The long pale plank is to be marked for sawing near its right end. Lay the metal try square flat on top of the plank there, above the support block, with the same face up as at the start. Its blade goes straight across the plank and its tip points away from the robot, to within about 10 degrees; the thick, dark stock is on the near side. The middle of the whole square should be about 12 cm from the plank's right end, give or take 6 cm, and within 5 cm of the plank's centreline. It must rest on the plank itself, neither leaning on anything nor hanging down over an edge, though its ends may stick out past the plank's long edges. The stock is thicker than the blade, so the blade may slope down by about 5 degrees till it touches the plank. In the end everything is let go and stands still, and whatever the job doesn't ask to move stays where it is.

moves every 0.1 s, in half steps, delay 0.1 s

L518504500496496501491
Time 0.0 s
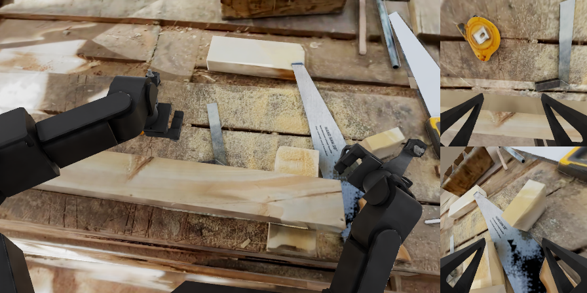C564 R569667321508565575581540457099e547675220 L454663336499600502599502488099e395600295

L538504501492494499491
L567510504486492498478
L579514504482488498483e579486552
L564510508486490500492e568474546
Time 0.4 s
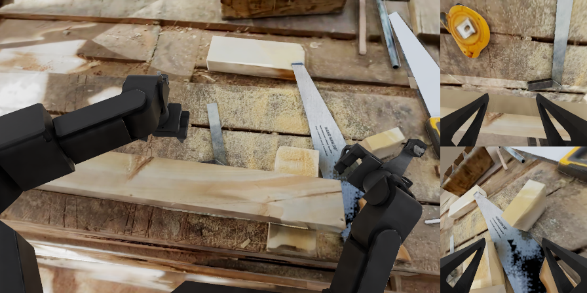C564 R569667321508565575581540457099e547675220 L461666334500600492600499494077e401602299

L553500521493492505484
L563502516486486500484
L560508510488488500491
L562508508490490499500e566486528
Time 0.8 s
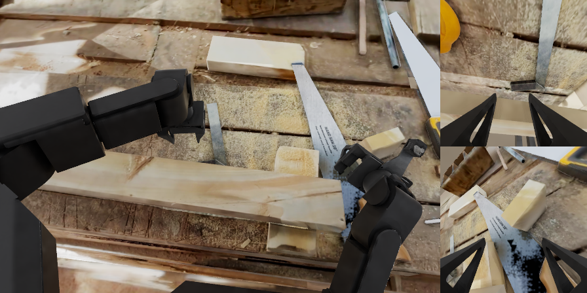C564 R569667321508565575581540457099e547675220 L473668336500599483600500502055e414600306

L549510506488490500500e560480525
L535504524495492505500
L538500515494492499500
L528500511496494499500
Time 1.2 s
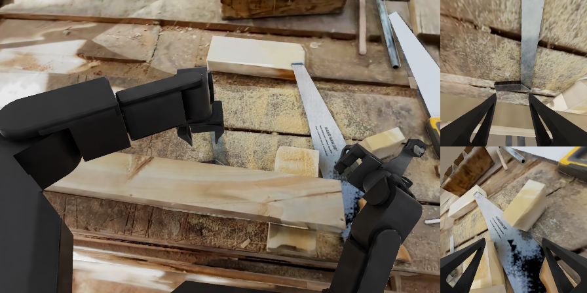C564 R569667321508565575581540457099e547675220 L482671336502597475600500507055e424599310

L521502505496494499500e530480510
L521504505494494499500e532476510
L516498518
L520496516500496502500
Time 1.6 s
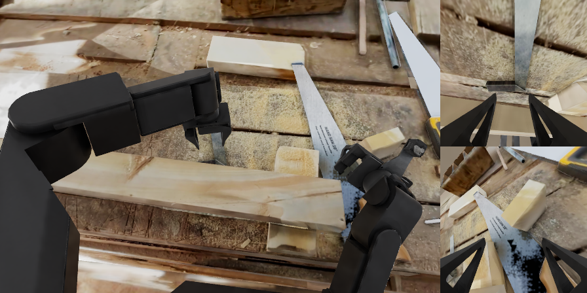C564 R569667321508565575581540457099e547675220 L486673336503596471599500511055e430598312

L519498508
L519500506498496498500
L517502504e523488505
L513500504e519486506
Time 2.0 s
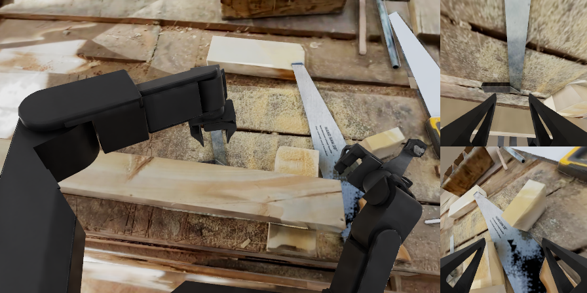C564 R569667321508565575581540457099e547675220 L489674335505595468599499514055e433597312

L504494512
L506488513
L505490511
L507490509
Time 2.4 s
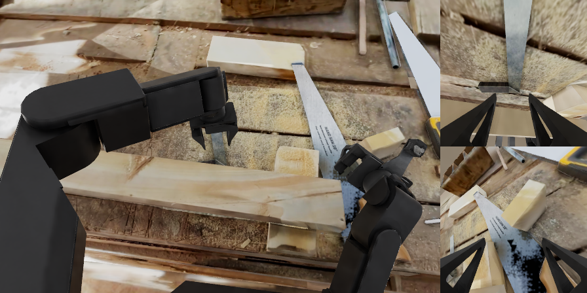C564 R569667321508565575581540457099e547675220 L489674335504595468599501514055e434597313

L507490509
L505492507
L503496506
hold
hold
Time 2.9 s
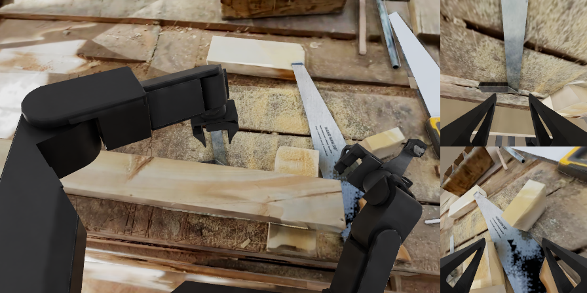C564 R569667321508565575581540457099e547675220 L489674336504595469599500514055e434596313

hold
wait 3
L500518502498500500495
L501536504498500500495
L498536500
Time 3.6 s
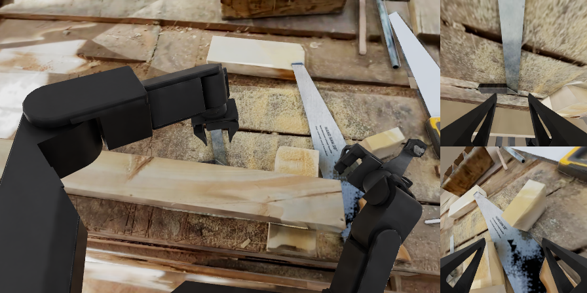C564 R569667321508565575581540457099e547675220 L490674338504595470599499513052e435596313

L495542491
L495542489
L497538490
L499532490
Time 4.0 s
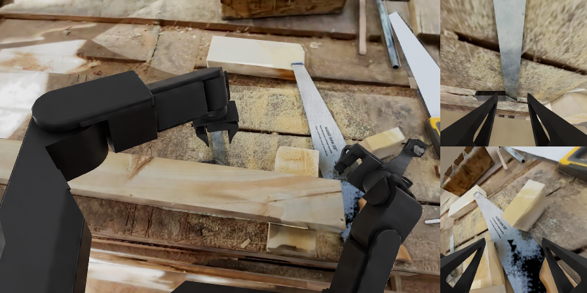C564 R569667321508565575581540457099e547675220 L490679339505595470599500514050e436599313

L497530490
L496528488
L496530488
L497530490
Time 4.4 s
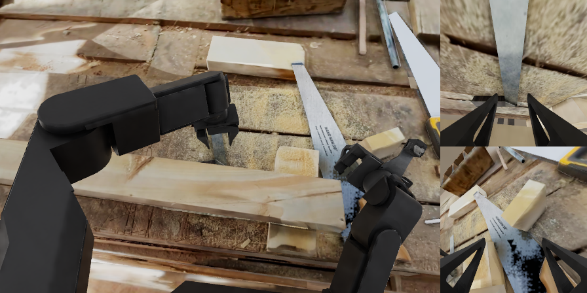C564 R569667321508565575581540457099e547675220 L490682339505595470599500514050e437601313

L497526490
L496520488
L496516488
L496514488
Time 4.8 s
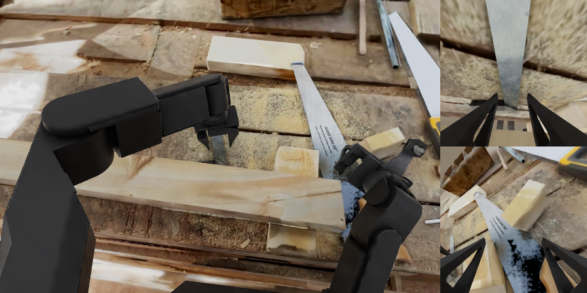C564 R569667321508565575581540457099e547675220 L490684339505595470599500514050e438602312

L498514488
L498514488
L499512490
L499506496
hold
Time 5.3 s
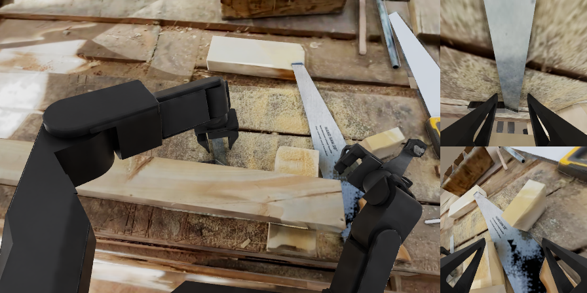C564 R569667321508565575581540457099e547675220 L490685337504595469599500514050e438603312

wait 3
L498502500500500500492
L498506498500500500492
L498506498500500500460
L498504498500500500460
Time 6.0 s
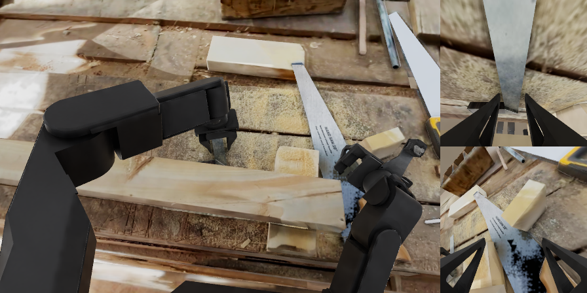C564 R569667321508565575581540457099e547675220 L490685338504595469599500514035e438603312

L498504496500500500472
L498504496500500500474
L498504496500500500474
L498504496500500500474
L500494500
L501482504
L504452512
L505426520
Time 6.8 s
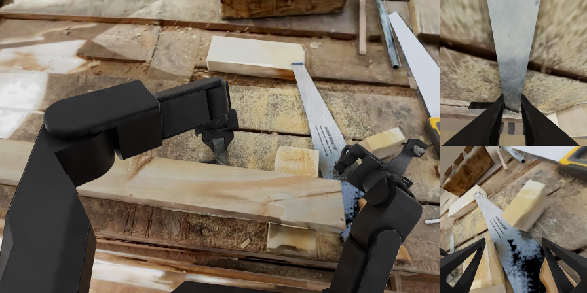C564 R569667321508565575581540457099e547675220 L490685337504595468599501514027e438602312

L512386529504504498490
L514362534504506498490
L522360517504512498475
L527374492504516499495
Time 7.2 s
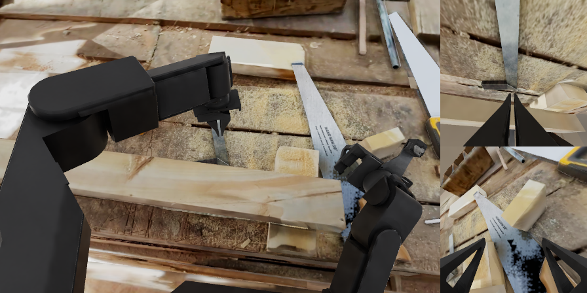C564 R569667321508565575581540457099e547675220 L491667341503595468599501512002e438591314

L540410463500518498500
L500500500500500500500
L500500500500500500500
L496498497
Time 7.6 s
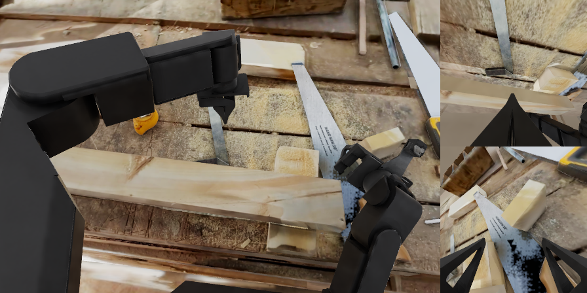C564 R569667321508565575581540457099e547675220 L494656340501595469600501507000e439582314

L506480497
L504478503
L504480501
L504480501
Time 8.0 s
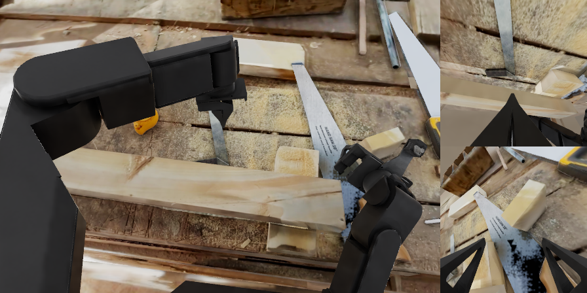C564 R569667321508565575581540457099e547675220 L493657339501595468600502508000e439583314

L499498496502500498538
L493522491502496498538
L488554485500494498540
L485580480496492499521
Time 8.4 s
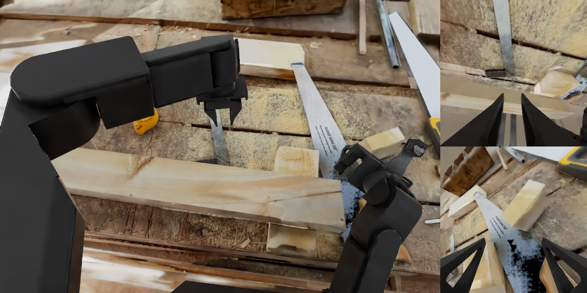C564 R569667321508565575581540457099e547675220 L493658340502596471600501509035e438584314

L489588479496492499508
L493572489498492496500
L494546497498494498500
L489538505498494500500
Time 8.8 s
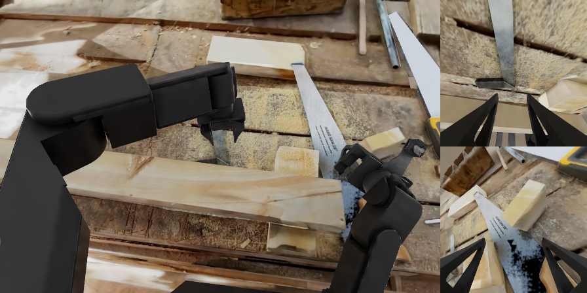C564 R569667321508565575581540457099e547675220 L493673335504595469599500511049e437596313

L489538507
L490540503
L494534501
L494526503
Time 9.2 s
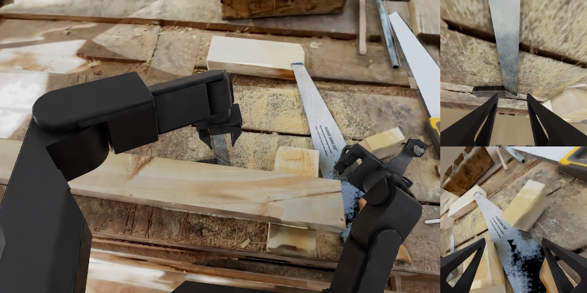C564 R569667321508565575581540457099e547675220 L491678336504595470599500512049e436599313

L499522504
L500518500
L500520500
L500520502
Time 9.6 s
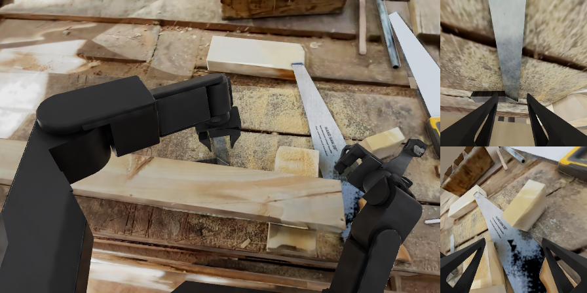C564 R569667321508565575581540457099e547675220 L491681336504595470599500513049e437601313

L500524500
L500518500
L500512500
L498506502
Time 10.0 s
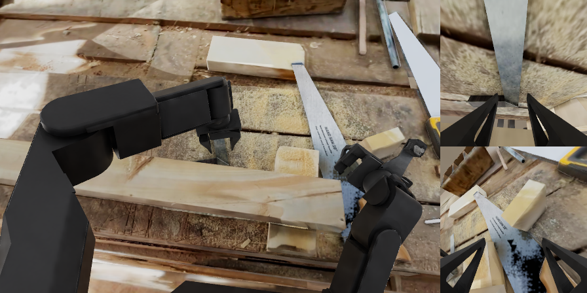C564 R569667321508565575581540457099e547675220 L491683336504595470599500513049e437602312

L498506502
L498506502
L500506500
L500504498
hold
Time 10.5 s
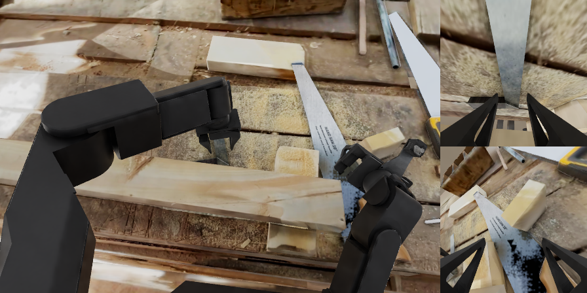C564 R569667321508565575581540457099e547675220 L491684336504595470599500514049e437603312

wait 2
L500506500500498500495
L498512500498498502495
L498514500
L498510500
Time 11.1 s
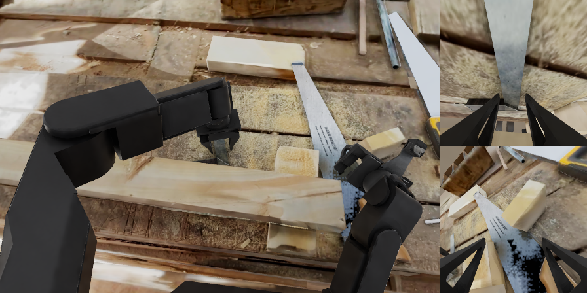C564 R569667321508565575581540457099e547675220 L491685337504595470599500515044e438604312

L496506499
L496504499
L496504499
L496504499
L496502499
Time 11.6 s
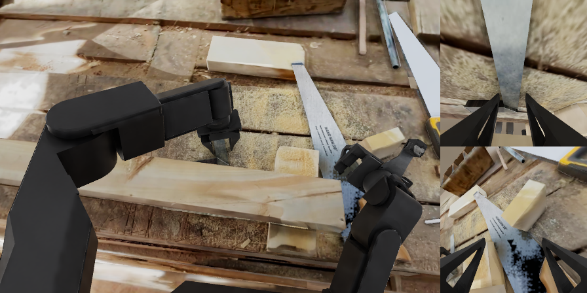C564 R569667321508565575581540457099e547675220 L491685337504595470599500515044e439604312

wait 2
L496502499500500500494
L494502499500500500494
L496502499500500500460
L498502496500500500462
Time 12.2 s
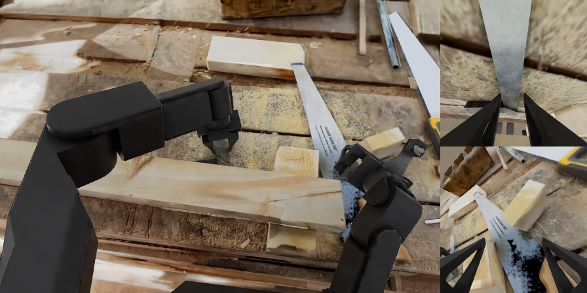C564 R569667321508565575581540457099e547675220 L491685337504595470599500514033e438604312

L498502496498500500474
L499502496498500500474
L498502498500500500474
hold
L499502496
L498502496
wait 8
L500496500
L500490502
L501476508
L502460512
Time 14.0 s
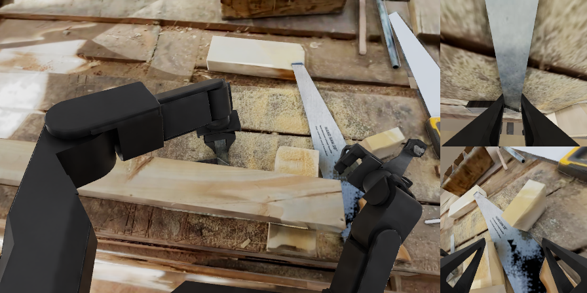C564 R569667321508565575581540457099e547675220 L490685336504595469599501515027e438603312

L507434521
L514414530506502497490
L523384537507504495490
L524372533508508497490
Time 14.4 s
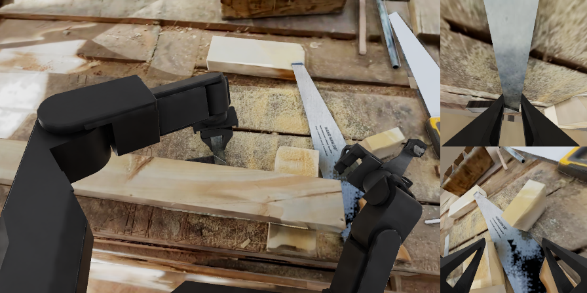C564 R569667321508565575581540457099e547675220 L489678336503594466599503515027e437599313

L531370520508512497490
L537376505506516497490
L551398475504518498490
L563412458506518497490
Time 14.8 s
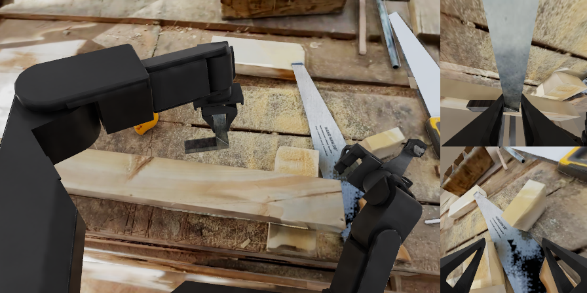C564 R569667321508565575581540457099e547675220 L492657337501594467599503510027e439585314

L573438440503522496490e536450501
L575454438503522496490e542462501
L559460456508518499490
L557470456506514497490
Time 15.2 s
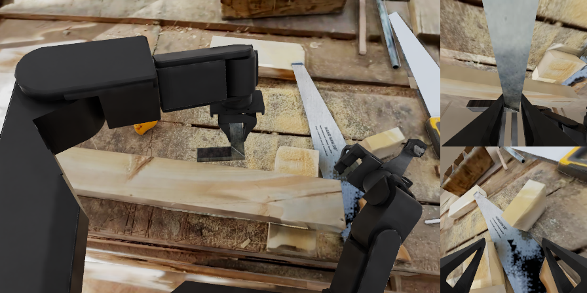C564 R569667321508565575581540457099e547675220 L502652325498594465600503500027e443580315

L562474450503516496490
L562478448501516494490
L563484443499516496490
L561492440499516496490
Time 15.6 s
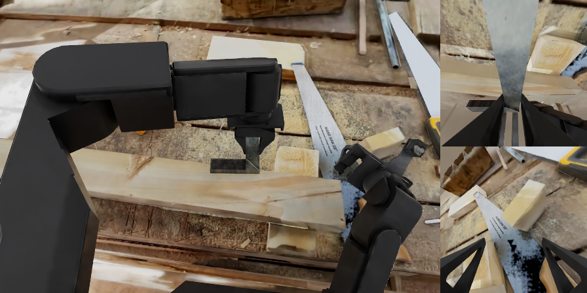C564 R569667321508565575581540457099e547675220 L509651318496594467600503495027e448581315

L559494444501516496490
L559494442499516494490
L557496444499514496490
L556496446499514496490
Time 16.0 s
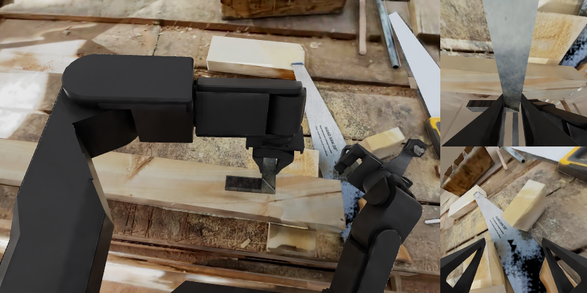C564 R569667321508565575581540457099e547675220 L518654307493594466599502487027e456585315

L542490464501510496490
L535490473501508496490
L535490477501506496490
L535494475501506496490
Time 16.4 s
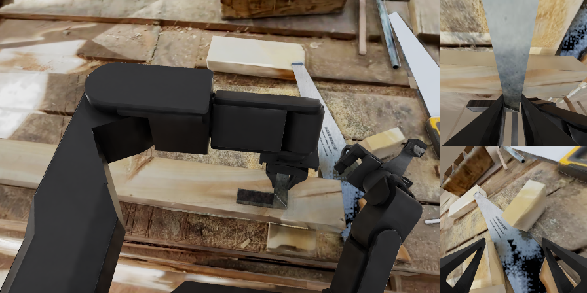C564 R569667321508565575581540457099e547675220 L522655302492594466599502484027e460588314

L537492475501508496490
L530488482501506496490
L527488489503504496490
L525490489
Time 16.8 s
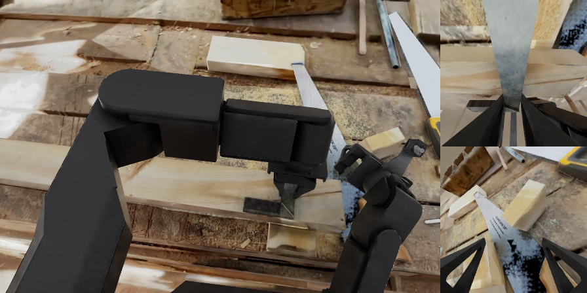C564 R569667321508565575581540457099e547675220 L525657297492594465598502482027e464591313

L527492487
L528490486501504496490
L527488489501504496490
L522486497504504498490
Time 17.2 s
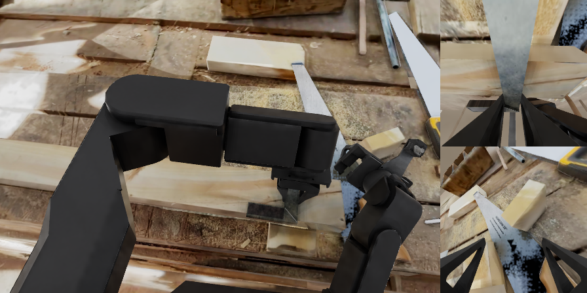C564 R569667321508565575581540457099e547675220 L527658295492593465598502482027e465593313

L518484502504502498490
L517484504506502497490
L515484506506502497490
L517484504503502496490
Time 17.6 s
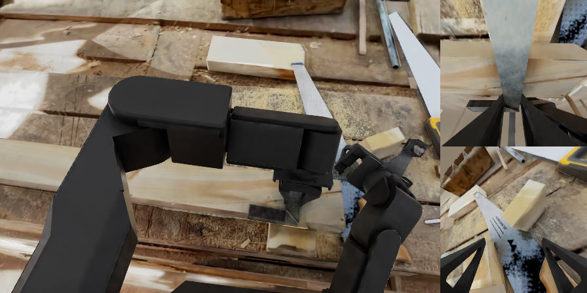C564 R569667321508565575581540457099e547675220 L528658294492593465598502481027e466593313

L512486502
L509490505
L505492505
L503494506
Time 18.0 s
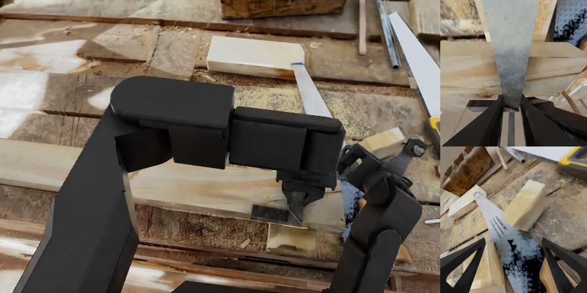C564 R569667321508565575581540457099e547675220 L529657294493594466598501481027e467593313

L501496504
hold
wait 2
L504508503
L508514503498498498490
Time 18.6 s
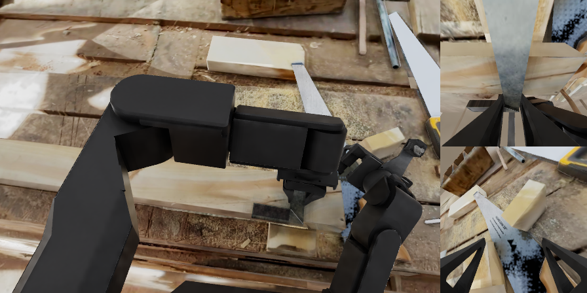C564 R569667321508565575581540457099e547675220 L530657295493594466598500480027e467593313

L510518503
L510518499496498499490
L509520495494498499490
L505524493494498501490
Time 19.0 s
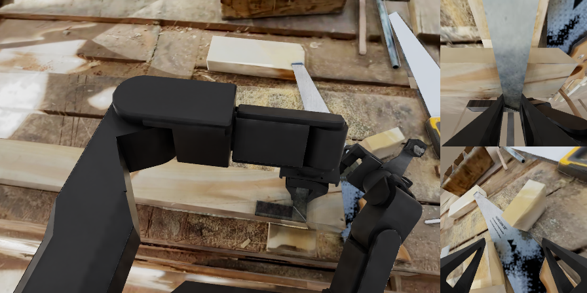C564 R569667321508565575581540457099e547675220 L531658296495594466598499481027e468593312

L503524496
L501518494
L499514494
L499512494
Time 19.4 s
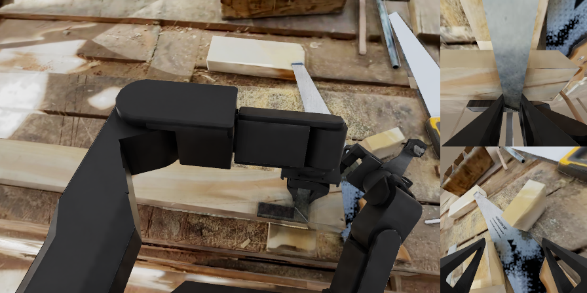C564 R569667321508565575581540457099e547675220 L532660296495594465598498482027e468595312

L499512494
L499512494
L497512494
L497510494
L498506496
hold
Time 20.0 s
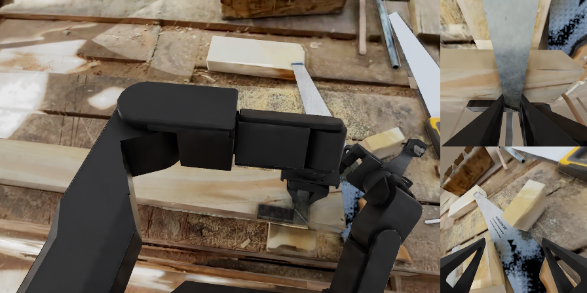C564 R569667321508565575581540457099e547675220 L532661295495593464598498482027e468596312

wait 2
L500502500500500500520
L500500500500500500520
L500500500500500500518
hold
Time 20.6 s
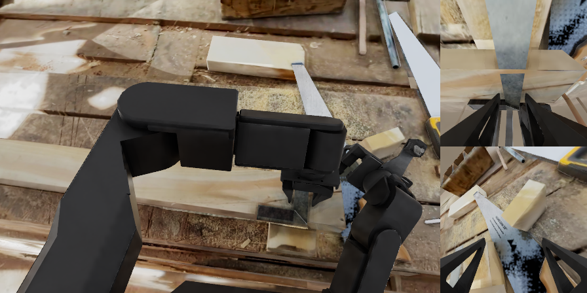C564 R569667321508565575581540457099e547675220 L532661295495593464598498482044e468596312

hold
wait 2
L498480500500500500509
L496460502500500500509
L481428512500500498509
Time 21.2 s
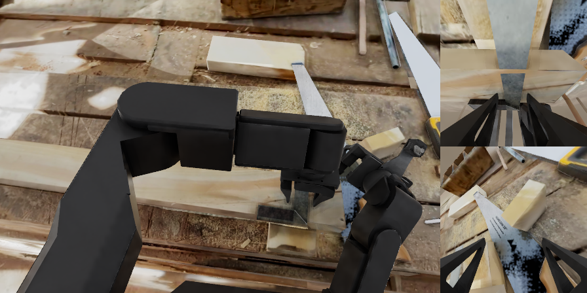C564 R569667321508565575581540457099e547675220 L532661295494593464598499482050e468594312

L465396523502502498505
L452408532506502497505
L448436533
L467470510
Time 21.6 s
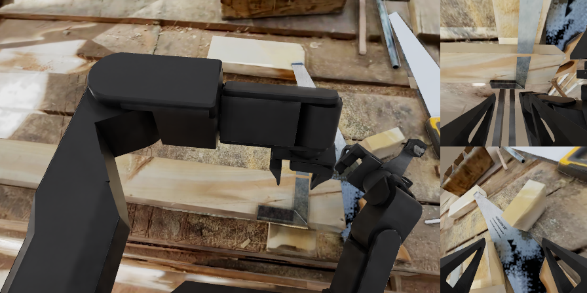C564 R569667321508565575581540457099e547675220 L526645300495594465599499483058e463583314

L486488498
L495492493
L497492492
L497492494
L497492494
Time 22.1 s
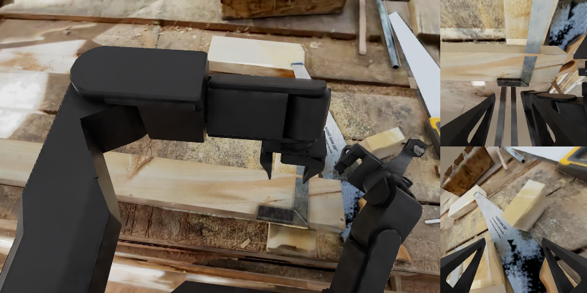C564 R569667321508565575581540457099e547675220 L523644301495593464599498483059e459580314

L498494498
L498496498
hold
hold
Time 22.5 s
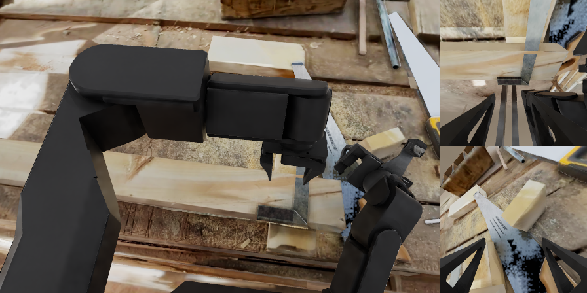C564 R569667321508565575581540457099e547675220 L523643301495593465598498482059e459580314

hold
hold
hold
hold
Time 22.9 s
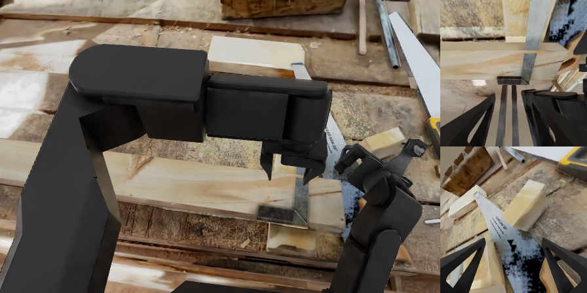C564 R569667321508565575581540457099e547675220 L523643301495593465598498482059e459580314

hold
hold
hold
hold
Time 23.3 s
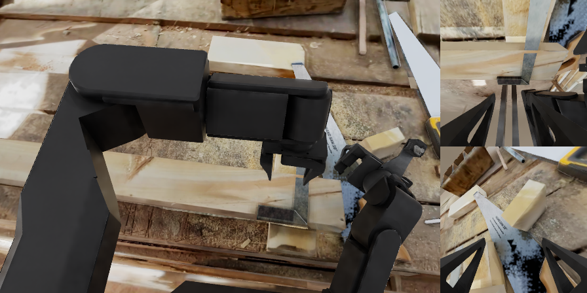C564 R569667321508565575581540457099e547675220 L523643301495593465598498482059e459580314

hold
hold
hold
hold
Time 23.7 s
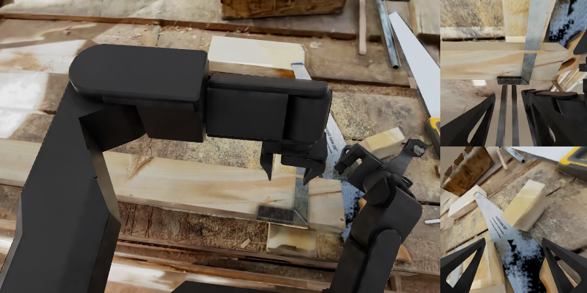C564 R569667321508565575581540457099e547675220 L523643301495593465598498482059e459580314

done
